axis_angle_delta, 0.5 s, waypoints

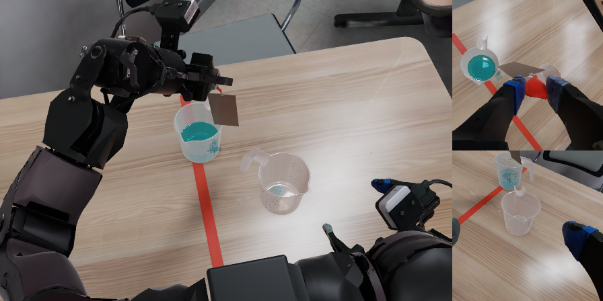R 219 -207 203, 84 44 -32, 49 -86 10, 94. L 406 -34 307, 39 -59 -71, -58 -75 31, 19. Camera -128 46 953, 53 -10 -84, -19 -98 0

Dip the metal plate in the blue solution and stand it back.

right position: 0.0 0.0 0.0
left position: -9.2 -6.0 -0.5; rotation: -0.23 -0.48 -0.85 7.0; gripper: 1.3
